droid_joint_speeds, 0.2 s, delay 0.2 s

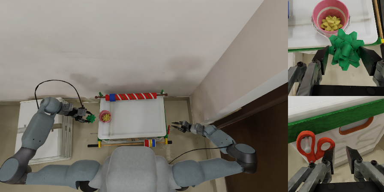R joints 3 12 -92 85 57 37 -39, 343 -278 257, 28 82 -49, 95 -33 -1, 23. L joints 25 -2 14 -98 -30 4 82, 350 339 429, -4 -54 -84, -100 3 2, 53. Camera 65 -25 1568, 37 -1 -93, 0 -100 2

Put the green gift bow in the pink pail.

[0.00, 0.00, 0.00, 0.00, 0.00, 0.00, 0.00, 0.76, -0.20, -0.38, -0.03, -0.18, 0.37, 0.36, 0.14, 0.65]
